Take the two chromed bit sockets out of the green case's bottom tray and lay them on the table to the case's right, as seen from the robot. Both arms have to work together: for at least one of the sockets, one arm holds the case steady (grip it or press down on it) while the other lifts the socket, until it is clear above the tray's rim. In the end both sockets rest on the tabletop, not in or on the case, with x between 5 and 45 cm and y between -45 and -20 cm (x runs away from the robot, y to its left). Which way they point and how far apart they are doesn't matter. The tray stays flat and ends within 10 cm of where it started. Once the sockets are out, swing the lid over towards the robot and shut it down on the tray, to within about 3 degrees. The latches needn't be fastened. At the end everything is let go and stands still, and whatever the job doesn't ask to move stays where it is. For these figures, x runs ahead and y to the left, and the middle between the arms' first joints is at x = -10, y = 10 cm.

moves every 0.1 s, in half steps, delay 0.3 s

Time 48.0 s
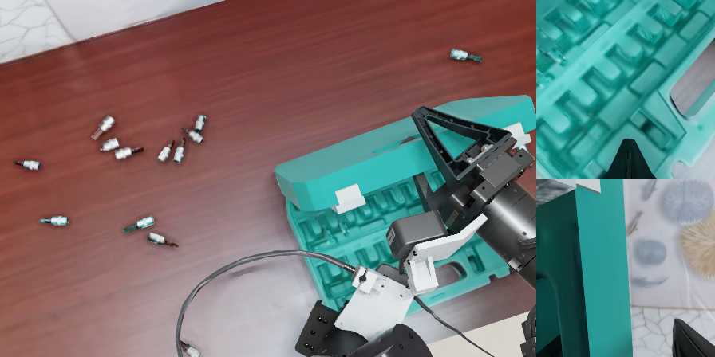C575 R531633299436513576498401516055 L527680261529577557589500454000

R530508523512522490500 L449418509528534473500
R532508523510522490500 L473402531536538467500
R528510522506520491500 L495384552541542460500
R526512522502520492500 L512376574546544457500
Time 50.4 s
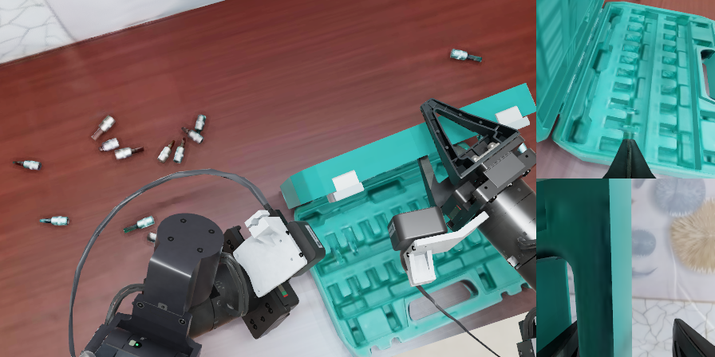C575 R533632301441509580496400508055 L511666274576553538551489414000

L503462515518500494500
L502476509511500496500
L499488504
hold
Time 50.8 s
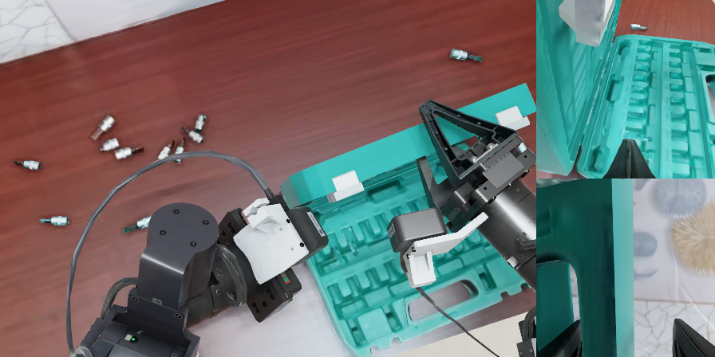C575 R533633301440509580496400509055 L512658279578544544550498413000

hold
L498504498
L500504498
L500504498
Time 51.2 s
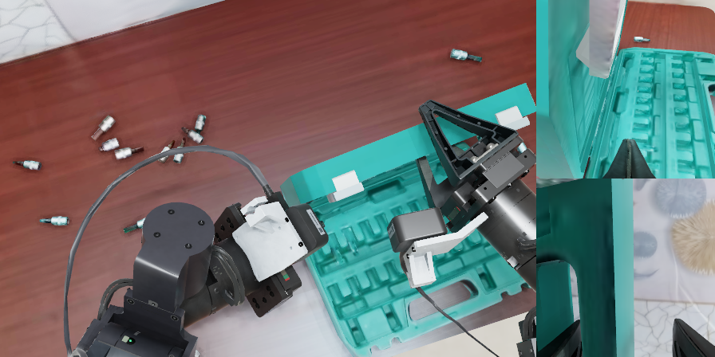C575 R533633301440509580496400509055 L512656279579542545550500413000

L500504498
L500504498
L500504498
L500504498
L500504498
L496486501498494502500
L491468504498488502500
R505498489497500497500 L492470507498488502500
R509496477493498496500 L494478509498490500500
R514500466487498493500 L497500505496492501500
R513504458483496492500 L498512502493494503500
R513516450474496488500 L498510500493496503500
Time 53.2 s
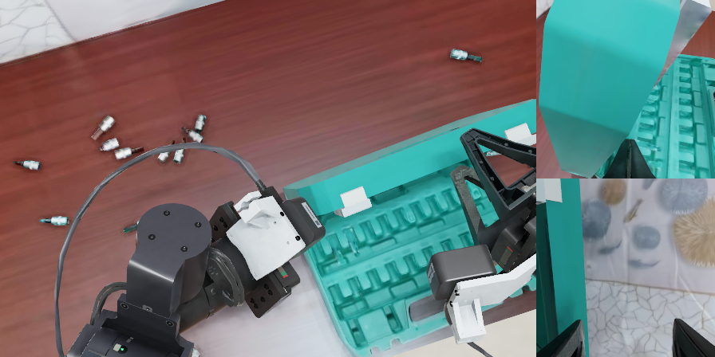C575 R539617288446530579487405528055 L511653280575544549555499416000

R521504507478508489500
R521502509484508490500
R515504505488506491500
R513504505490504492500
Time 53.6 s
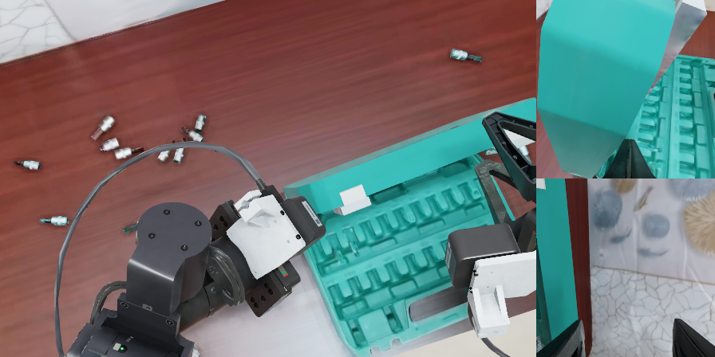C575 R542613289452543577484410540055 L511652280575544549555499416000

R511502505492502492500
R511502505492502492500
R511502505491502494500
R509502504491502494500
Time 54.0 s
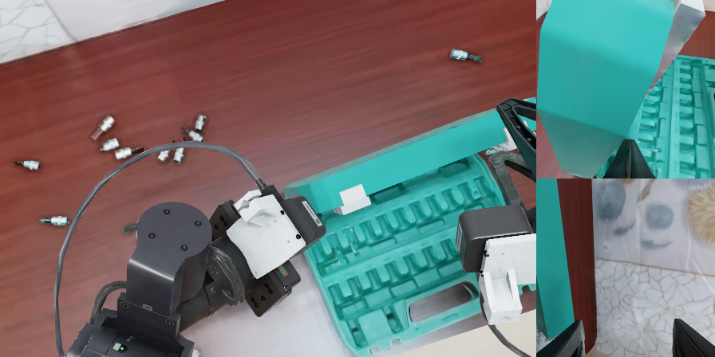C575 R544611290455546576483412544055 L511652280575544549555499416000

R507508504493502494500
R504512501493500494500
R502516498495500495500
R502514498495500495500
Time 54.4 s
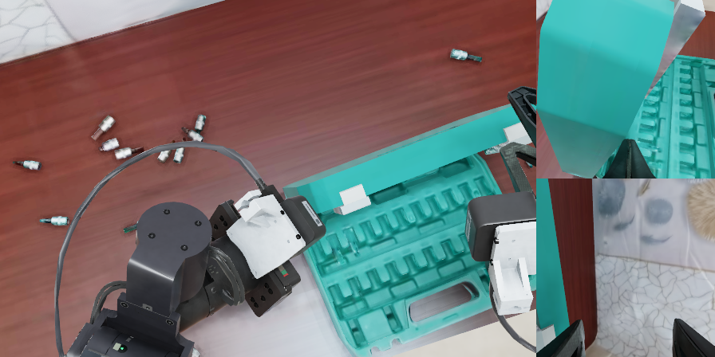C575 R545608291457548576482413545055 L511652280575544549555499416000

R502514500
R504512501
R502512500
R500508500
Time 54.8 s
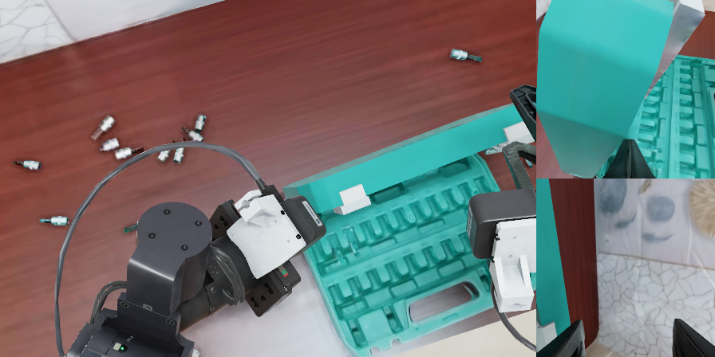C575 R545609291458549576482413546055 L511652280576544549555499416000

R500506500
hold
hold
hold
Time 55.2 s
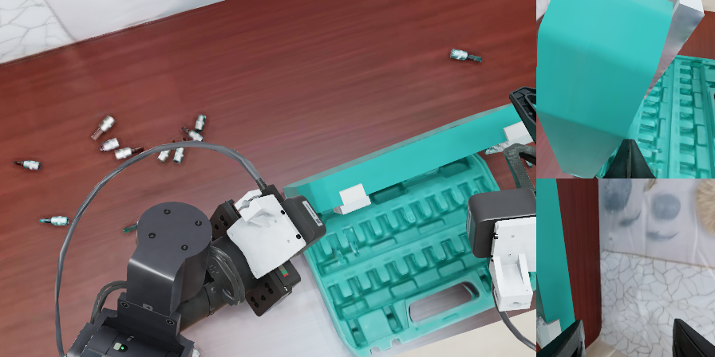C575 R546610291459551576481414548055 L511652280576544549555499416000

L506504489
L513508478500502498500
L516518463
L513530450
L509540441
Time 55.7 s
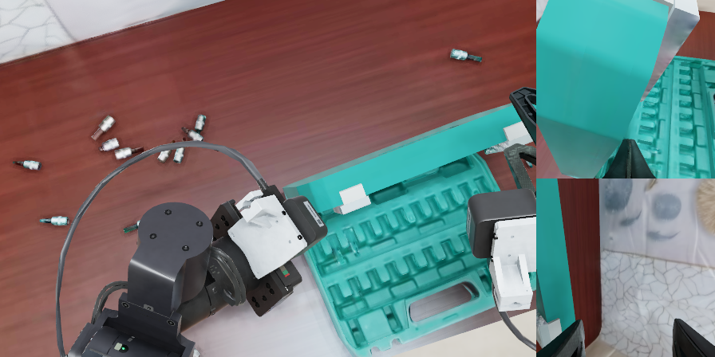C575 R546610291459551576481414547055 L513651279577542548554500416000

L508538442
L507542448500494500500
L505542456502492500500
L502542464504490499500
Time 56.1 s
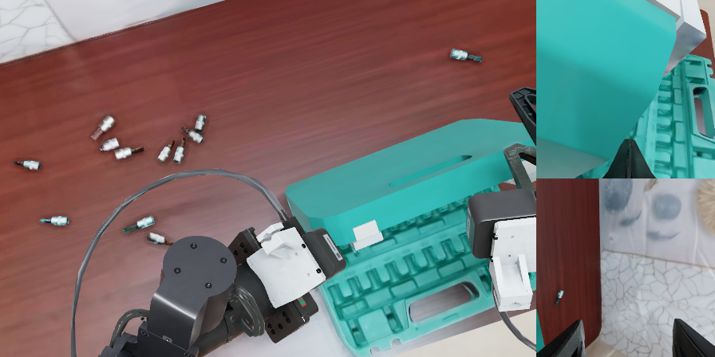C575 R546610291459551576481414547055 L516656272578543546551499414000

L502540470504490499500
L499522487507490497500
L499520496507490495500
L500514500510492494500
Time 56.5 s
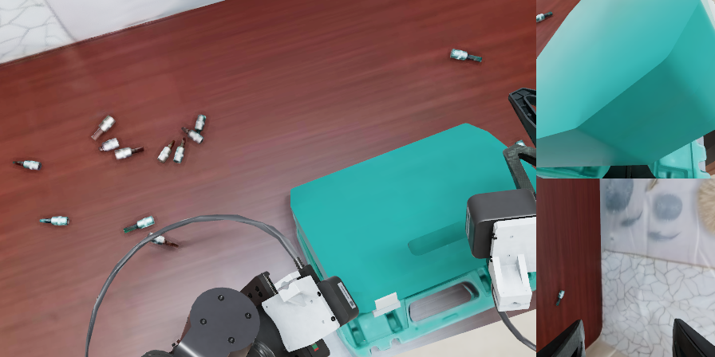C575 R546611291459551575481414548055 L519666261577546544550498414000

L503514497510494494500
L503506497510494494500
L502496500510494492500
L503490505512494490500
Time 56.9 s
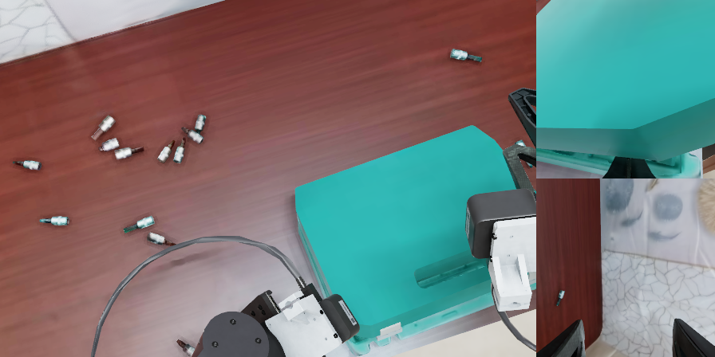C575 R546611291459551575481414548055 L519673258576548545552498415000

L503492505510496490500
L503496503510496492500
L504496501510496492500
L504496501510496492500
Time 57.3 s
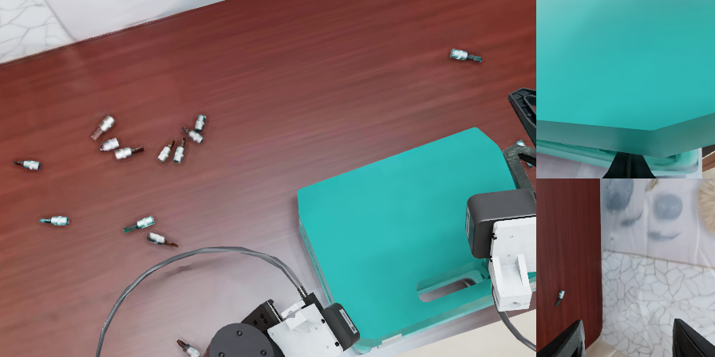C575 R546611291459551575481414548055 L519675258575548546553498415000

L502490502510498492500
L501482504508498492500
L501476506510498492500
L501476506508498492500
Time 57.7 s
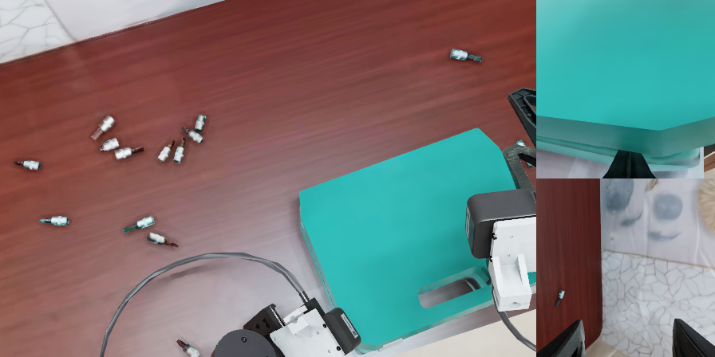C575 R546611291459551575481414548055 L520678257575548546553499415000

L501478504508498492500
L501478504508498492500
L498488500505498495500
L496494499
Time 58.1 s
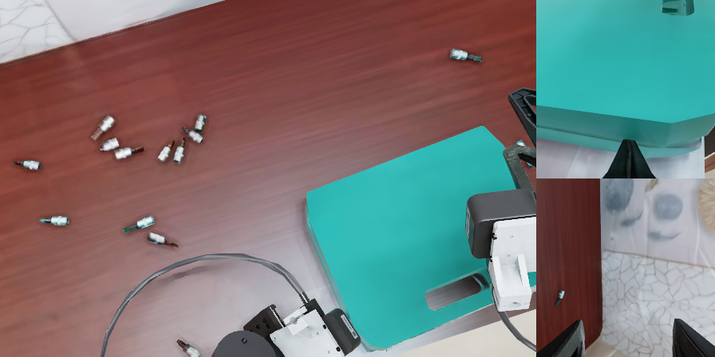C575 R546611291459551575481414548055 L520677257575546547553499415000

L497500497
L495508497
L493516494495500505500
L493520492495500505500
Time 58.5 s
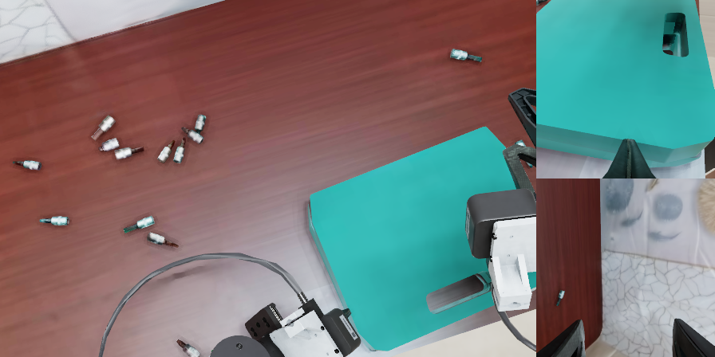C575 R546611291459551575481414548055 L521673258577540549554501416000

L493518494495500505500
L495516495495500505500
L497512497495500505500
L496512499
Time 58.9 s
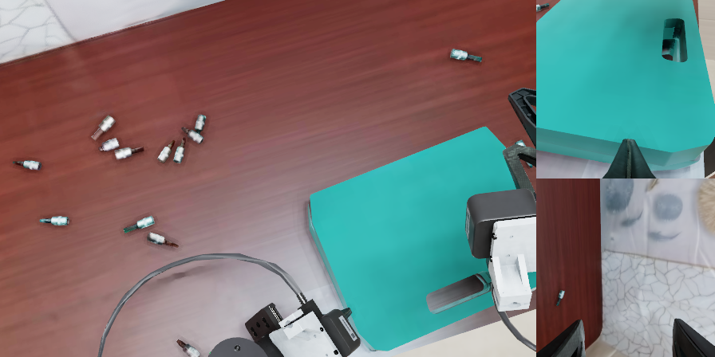C575 R546611291459551575481414548055 L520674258577540549554501416000

L498508500
hold
hold
L502498502
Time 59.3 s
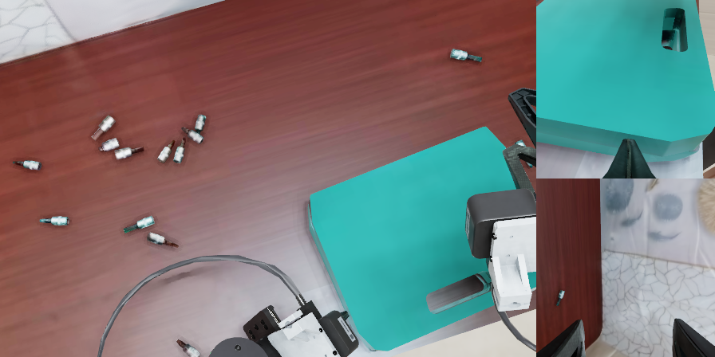C575 R546611291459551575481414548055 L520676257576543548554500416000

L502496502
L503496503
L503496503
L503494503
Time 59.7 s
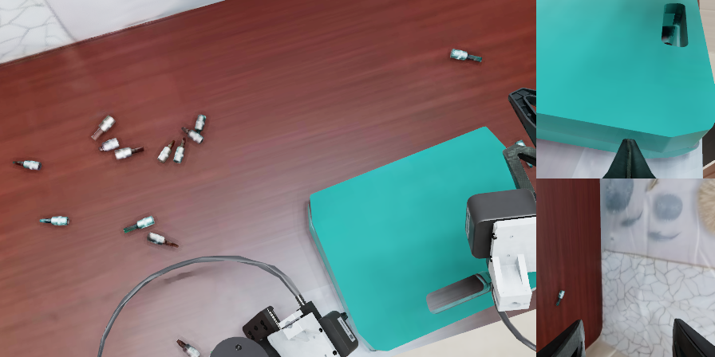C575 R546611291459551575481414548055 L520676257576544548554499416000

L501494504
L502496502
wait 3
L487496495
L473496490
L447476482500500498514
L424466471500502500513
L424444473498504502523
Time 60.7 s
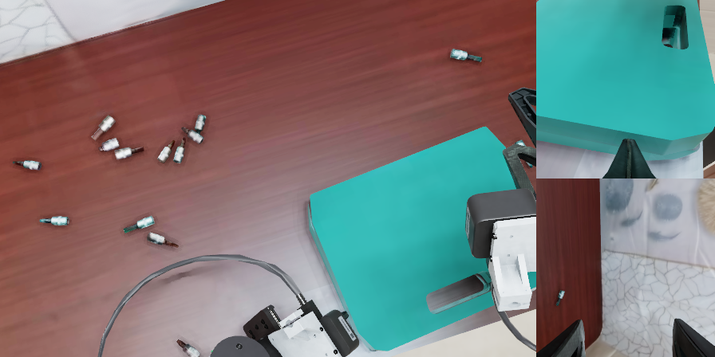C575 R546611291459551575481414548055 L519675257576543549554500416000

L436442474492508507514
L444452476485510511521
L449452479481512512514
L469484475479512510507
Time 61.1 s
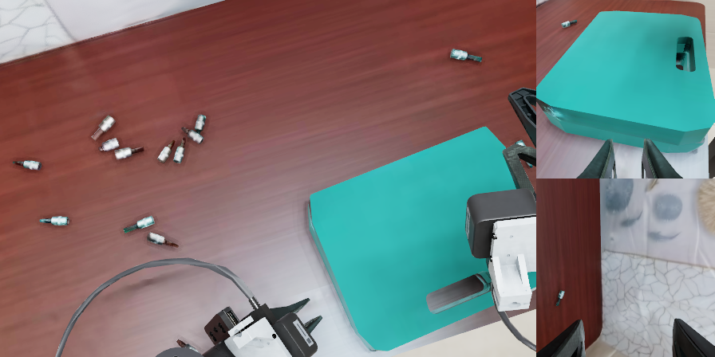C575 R546611291459551575481414548055 L508660258576535555558504418026

L486514468479512510500
L501534467480512508500
L501526476487508505500
L503512486494506501500
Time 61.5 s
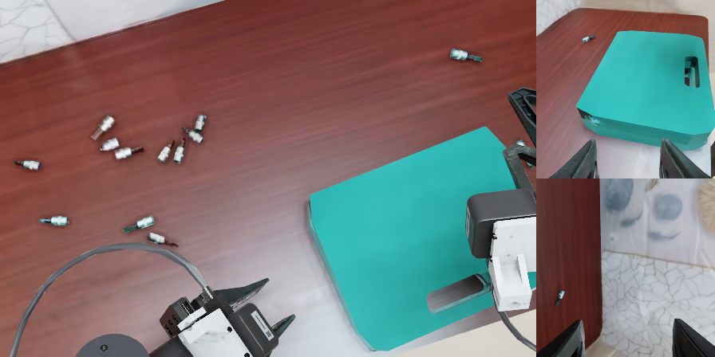C575 R546611291459551575481414548055 L501651259575538554557503418039

L504506491498506500500
L504502493
L503502495
L500502498
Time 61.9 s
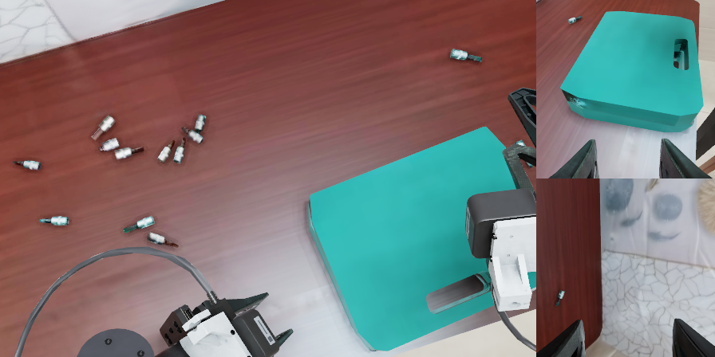C575 R546611291459551575481414548055 L501654256576542550555500417039

hold
hold
hold
hold
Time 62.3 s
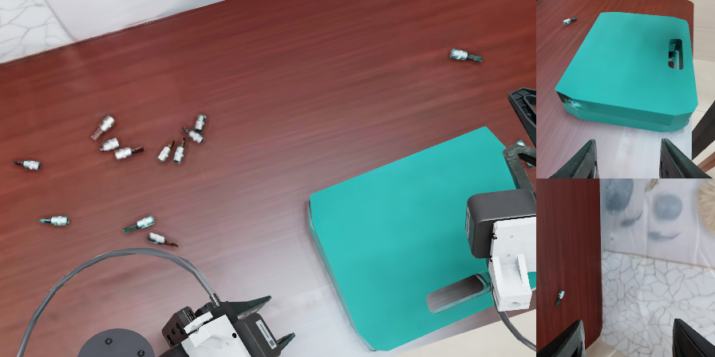C575 R546611291459551575481414548055 L501654256577542548553500415039

hold
hold
hold
hold
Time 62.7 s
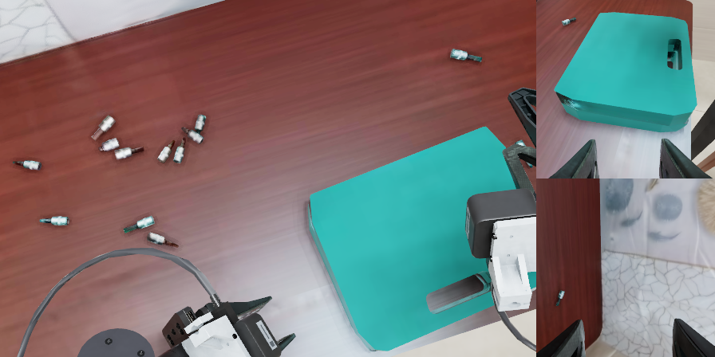C575 R546611291459551575481414548055 L501654256577542548553500415039

hold
hold
hold
hold
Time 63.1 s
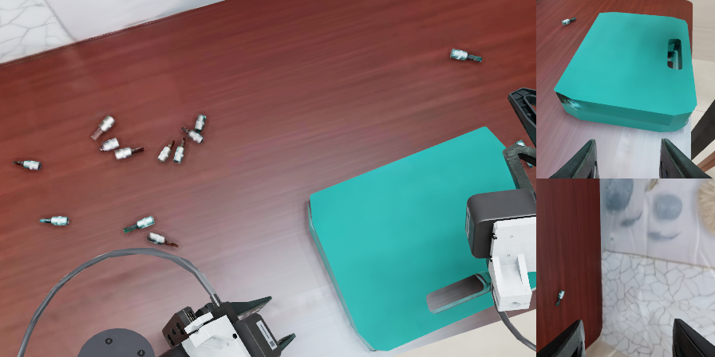C575 R546611291459551575481414548055 L501654256577542548553500415039

hold
hold
hold
hold
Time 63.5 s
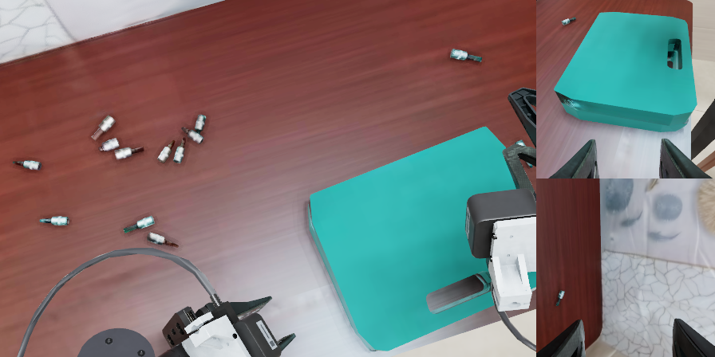C575 R546611291459551575481414548055 L501654256577542548553500415039

done
